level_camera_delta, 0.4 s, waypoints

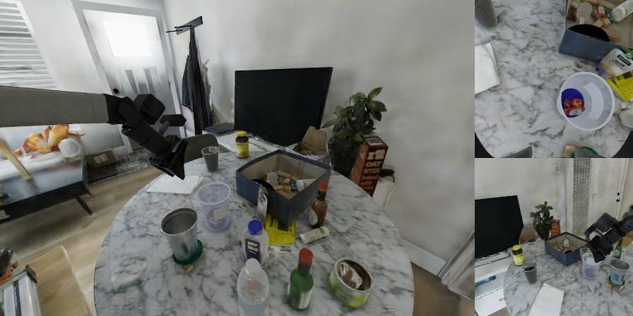R -209 291 473, 42 81 40, 81 -13 -57, 50. Camera 511, -2 45 89, 100 5 0

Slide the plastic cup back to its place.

R497487495502502500499
